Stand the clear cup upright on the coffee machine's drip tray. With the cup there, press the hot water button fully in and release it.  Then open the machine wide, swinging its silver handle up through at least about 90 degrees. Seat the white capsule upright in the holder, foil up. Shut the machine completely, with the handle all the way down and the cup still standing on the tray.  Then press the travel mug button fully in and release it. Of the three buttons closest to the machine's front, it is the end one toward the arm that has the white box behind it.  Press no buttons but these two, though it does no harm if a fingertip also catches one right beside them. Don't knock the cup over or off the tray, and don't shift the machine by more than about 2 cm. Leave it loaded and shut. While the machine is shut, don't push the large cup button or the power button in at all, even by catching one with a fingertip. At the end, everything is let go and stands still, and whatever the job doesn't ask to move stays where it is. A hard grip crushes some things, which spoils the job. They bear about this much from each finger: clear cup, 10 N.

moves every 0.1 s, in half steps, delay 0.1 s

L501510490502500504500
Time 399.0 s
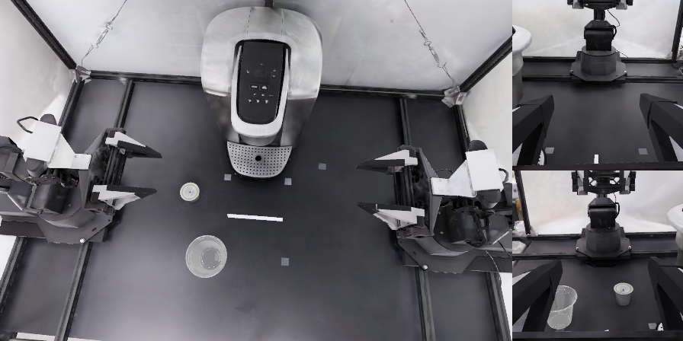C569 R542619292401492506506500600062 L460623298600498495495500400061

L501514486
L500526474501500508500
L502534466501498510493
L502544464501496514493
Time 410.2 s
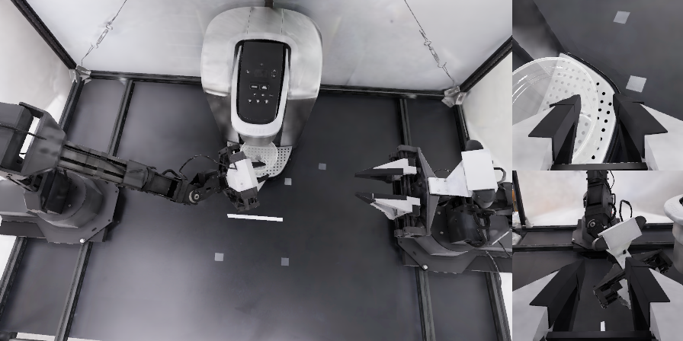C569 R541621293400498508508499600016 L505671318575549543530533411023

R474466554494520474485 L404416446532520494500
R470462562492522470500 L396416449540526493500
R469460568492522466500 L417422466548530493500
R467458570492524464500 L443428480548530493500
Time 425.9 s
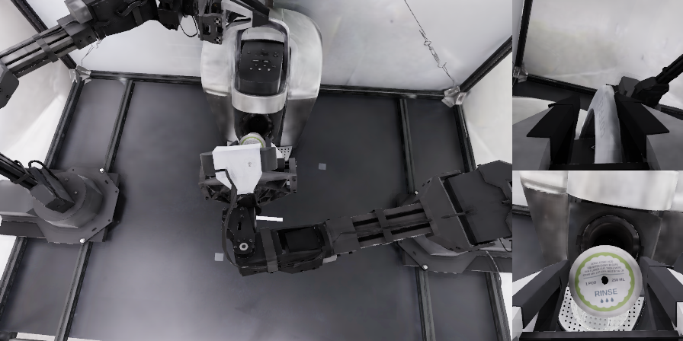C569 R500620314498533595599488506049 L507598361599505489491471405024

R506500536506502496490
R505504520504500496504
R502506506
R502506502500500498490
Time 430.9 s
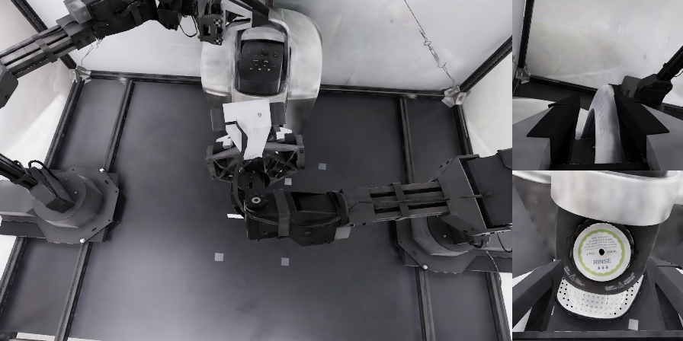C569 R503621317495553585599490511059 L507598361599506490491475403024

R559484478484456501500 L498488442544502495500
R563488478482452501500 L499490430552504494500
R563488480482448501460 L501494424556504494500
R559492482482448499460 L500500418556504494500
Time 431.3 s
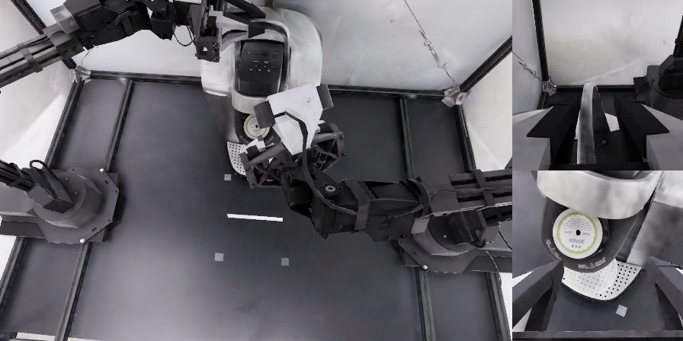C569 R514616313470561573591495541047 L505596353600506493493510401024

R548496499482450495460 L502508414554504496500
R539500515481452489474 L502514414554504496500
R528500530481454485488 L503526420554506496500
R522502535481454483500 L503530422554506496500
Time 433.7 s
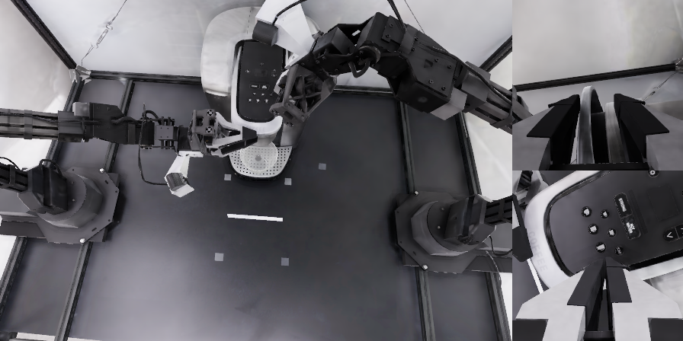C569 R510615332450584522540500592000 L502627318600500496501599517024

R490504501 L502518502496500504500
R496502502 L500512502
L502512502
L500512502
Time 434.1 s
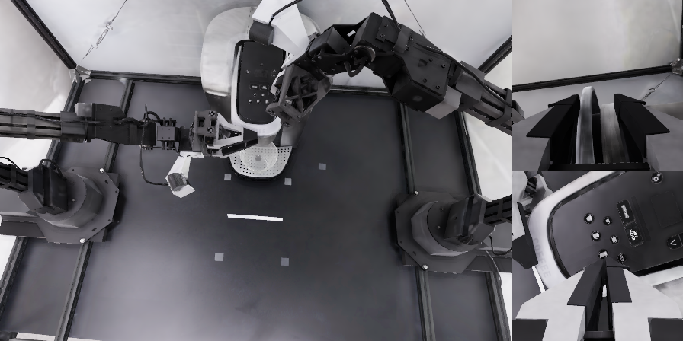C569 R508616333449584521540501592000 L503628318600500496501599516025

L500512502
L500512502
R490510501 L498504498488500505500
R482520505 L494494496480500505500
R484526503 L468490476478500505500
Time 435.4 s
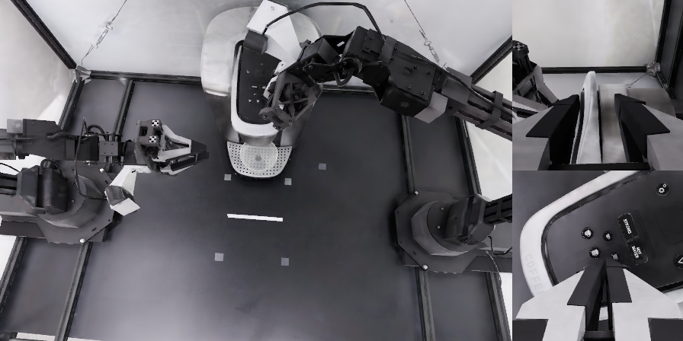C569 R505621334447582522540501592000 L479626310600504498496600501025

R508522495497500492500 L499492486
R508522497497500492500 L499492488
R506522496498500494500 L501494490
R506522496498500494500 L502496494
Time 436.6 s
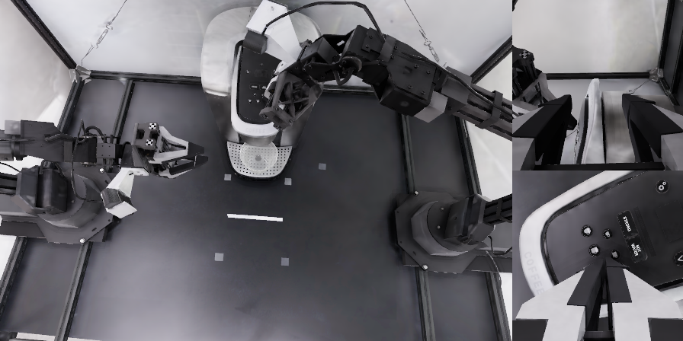C569 R506619334449584521540501592000 L479625308600502496498600501054

R533432484 L500502502500500500506
R568440465500500500540
R597440449502500502540
R606452443502500502540
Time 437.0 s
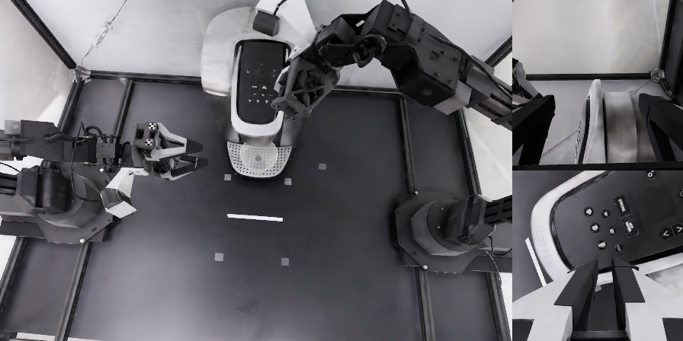C569 R515608330449584521540501592030 L479625308600502496498600501059

R597470445500498500531
R571486457498498498518
R554494468498500498507
R529504478
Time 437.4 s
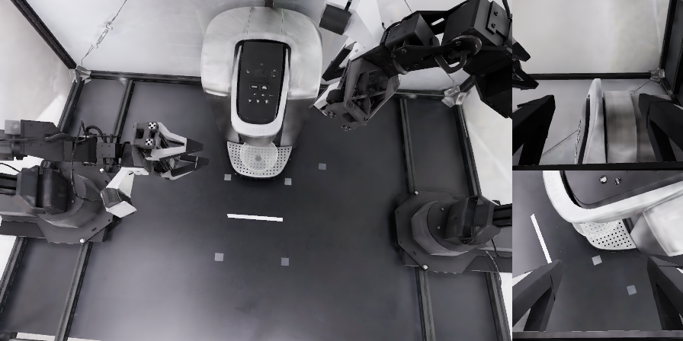C569 R528602323448583522540501592061 L479625308600502496498600501059

R513508485
R505512492
R504514494
R504512494
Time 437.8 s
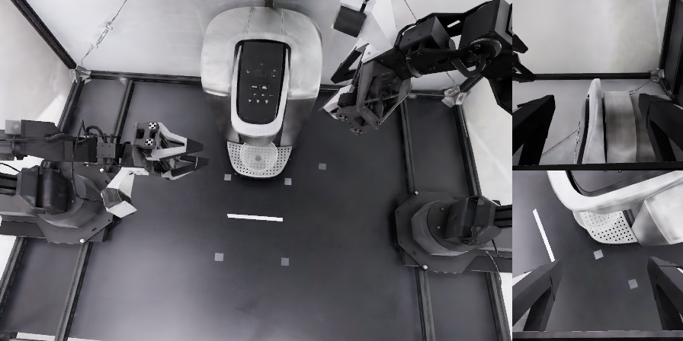C569 R530602322448583522540501592061 L479625308600502496498600501059

R504512494
R502508494
R500504496
hold
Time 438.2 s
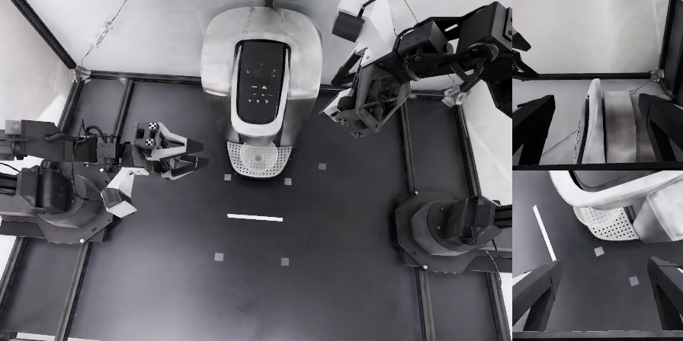C569 R530603321449583521540501592061 L479625308600502496498600501059

hold
hold
hold
hold
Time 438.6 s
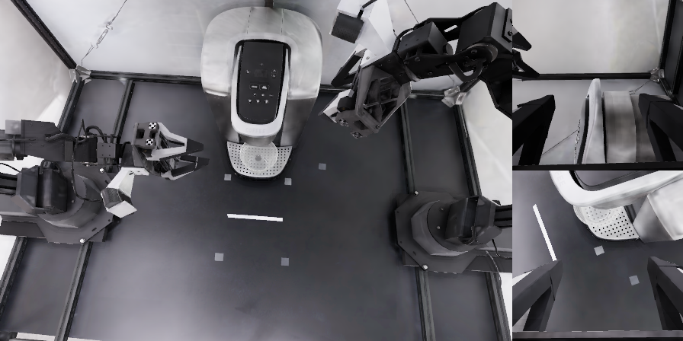C569 R530603321449584521540501592061 L479625308600502496498600501059

hold
hold
hold
hold
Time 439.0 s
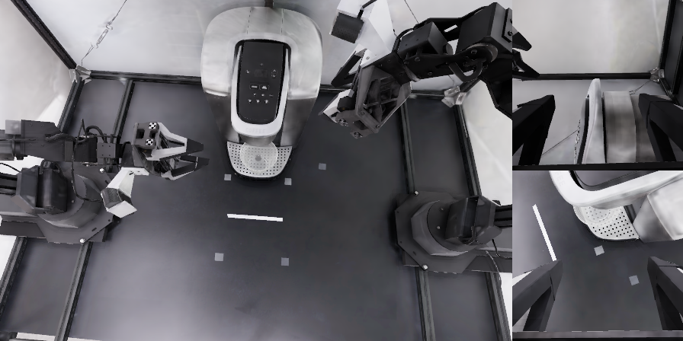C569 R530603321449584521540501592061 L479625308600502496498600501059

hold
hold
hold
hold
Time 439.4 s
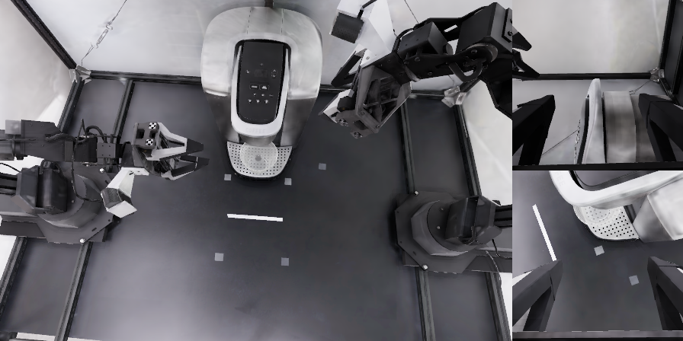C569 R530603321449584521540501592061 L479625308600502496498600501059

done
